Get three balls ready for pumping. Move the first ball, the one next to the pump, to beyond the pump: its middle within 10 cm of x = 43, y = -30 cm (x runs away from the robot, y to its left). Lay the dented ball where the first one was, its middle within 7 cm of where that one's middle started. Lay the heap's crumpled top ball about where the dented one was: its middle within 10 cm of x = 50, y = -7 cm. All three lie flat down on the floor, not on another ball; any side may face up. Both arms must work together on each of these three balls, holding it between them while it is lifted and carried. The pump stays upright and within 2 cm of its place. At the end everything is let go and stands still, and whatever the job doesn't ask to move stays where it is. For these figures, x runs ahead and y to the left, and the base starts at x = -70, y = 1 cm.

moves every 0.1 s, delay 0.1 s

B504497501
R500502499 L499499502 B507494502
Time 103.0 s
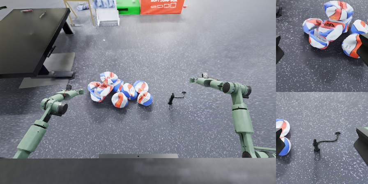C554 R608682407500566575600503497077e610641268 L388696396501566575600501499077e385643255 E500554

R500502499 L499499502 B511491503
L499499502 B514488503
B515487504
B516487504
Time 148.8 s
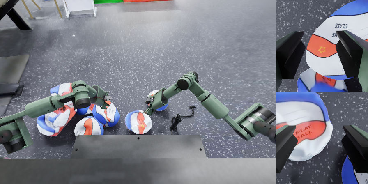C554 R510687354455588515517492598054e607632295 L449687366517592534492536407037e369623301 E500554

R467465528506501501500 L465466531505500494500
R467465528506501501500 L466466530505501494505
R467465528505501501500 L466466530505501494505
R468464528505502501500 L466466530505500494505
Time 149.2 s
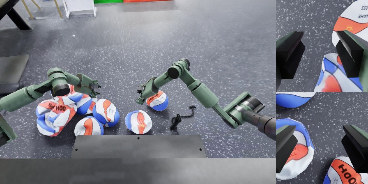C554 R497672366454586523519485597054e596626305 L435672379526588540494543410039e353616301 E500554

R468464528505502502500e467482517 L466466530505500494500
R469467526505501501500 L468468529505500494500
R471469524505501501500 L470469527505500494500
R478477518504500501500 L478477520503500496500
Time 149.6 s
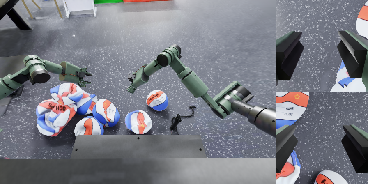C554 R485658377453583530522479595054e584618312 L422658392534582546497550414041e341608300 E500554

R485484512 L485485513502500497500
R493493506 L494493506e498500498
R498497502 L498499502
hold
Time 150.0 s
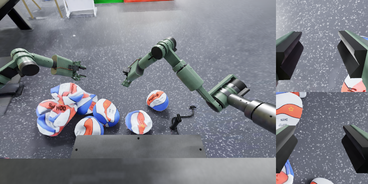C554 R479652382453582532523476594054e578613316 L417652397537579549499553415041e337605299 E500554

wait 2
B501506505
B502511510
B502516514
B503519516
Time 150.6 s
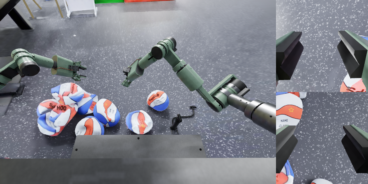C554 R479652382453582532523476594054e578613316 L417652397537579549499553415041e337606299 E500554

B503520518
B503520518
B503520518
B503520518
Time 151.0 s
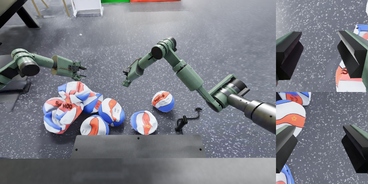C554 R479652382453582532523476594054e579613316 L417652397537579549499553415041e337606299 E500554

B503520518
B503520518
B502519519
B502519519
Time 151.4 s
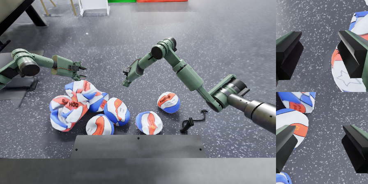C554 R479652382453582532523476594054e579613316 L417652397537579549499553415041e337606299 E500554

B502519519
B503520519
B503520518
B503520518
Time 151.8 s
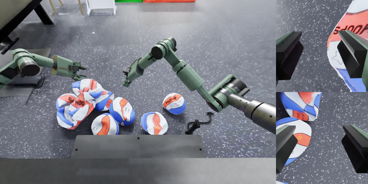C554 R479652382453582532523476594054e579613316 L417652397537579549499553415041e337606299 E500554

B503520518
B503520518
B503520519
B503520519
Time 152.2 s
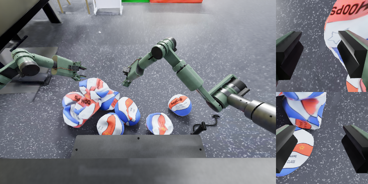C554 R479652382453582532523476594054e579613316 L417652397537579549499553415041e337606299 E500554

B503520519
B503520518
B503520518
B503519518
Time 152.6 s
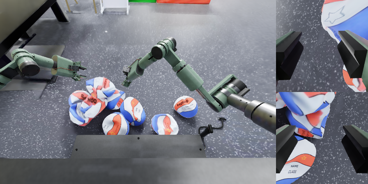C554 R479652382453582532523476594054e579613316 L417652397537579549499553415041e337606299 E500554

B503519519
B503514514
B502510509
B502505505
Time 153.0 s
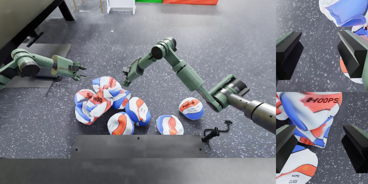C554 R479652382453582532523476594054e579613316 L417652397537579549499553415041e337606299 E500554

hold
hold
hold
hold
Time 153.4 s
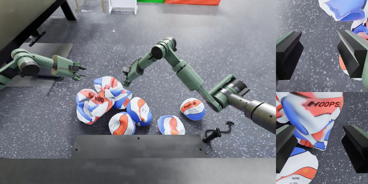C554 R479652382453582532523476594054e579614316 L417652397537579549499553415041e337606299 E500554

R499508500 L500506500
R499515500 L501512500
R499527500500501500500 L503524500
R499537501 L504532500
R499543500500501500500 L504537500
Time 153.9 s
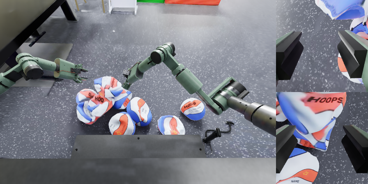C554 R479660383453582533523476594054e579616313 L418659397537579549500553415041e338608297 E500554

R499544500 L505538500
R499539500 L504534500499501499500
R499533500 L503528500
R499524500501501500500 L503520500
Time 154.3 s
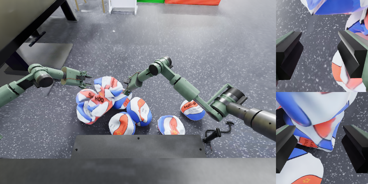C554 R479676383453582533524476594054e579620309 L419674397538579548499552415041e342613294 E500554

R499518500 L503516499
R499509500 L501508500
R500503500 L500503500
hold
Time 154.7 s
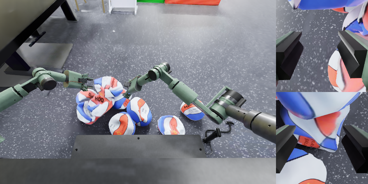C554 R478683383454582534525475594054e578622307 L420679397538579548499552415041e343615293 E500554

hold
R496501500 L505500499
R492501501 L510500498
R489500502 L513501497
R487499503 L514501497
